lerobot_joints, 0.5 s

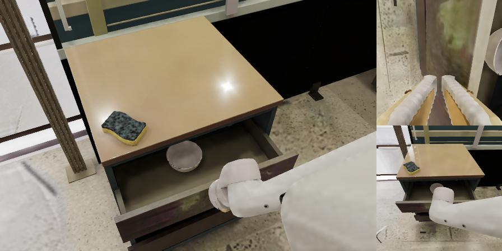R joints 11 8 37 121 -42 41 -11, 513 -36 106, 45 -1 -89, 89 1 45, 7. Camera 124 230 939, 61 -28 -74, -42 -91 0
{"j1.pos": 10.7, "j2.pos": 8.3, "j3.pos": 37.1, "j4.pos": 120.8, "j5.pos": -42.4, "j6.pos": 41.1, "j7.pos": -11.3, "grip.pos": 5}

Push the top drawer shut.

{"j1.pos": 12.3, "j2.pos": 14.1, "j3.pos": 31.7, "j4.pos": 113.4, "j5.pos": -47.3, "j6.pos": 40.2, "j7.pos": -12.6, "grip.pos": 6}
